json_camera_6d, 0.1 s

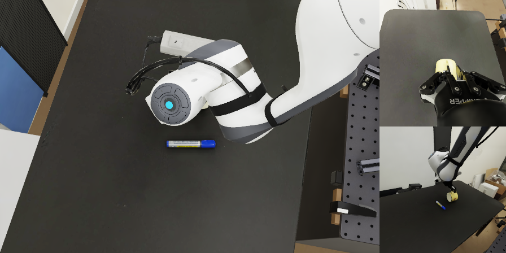R 30 -119 945, 18 -26 95, 96 24 -12, 27. Camera 989, 0 -30 -95
{"arm": {"position": [0.030, -0.119, 0.945], "rotation": [0.200, -0.936, -0.290, 0.963, 0.243, -0.118], "gripper": 0.027}}

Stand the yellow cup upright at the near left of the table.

{"arm": {"position": [0.016, -0.123, 0.946], "rotation": [0.181, -0.830, -0.528, 0.960, 0.266, -0.088], "gripper": 0.026}}
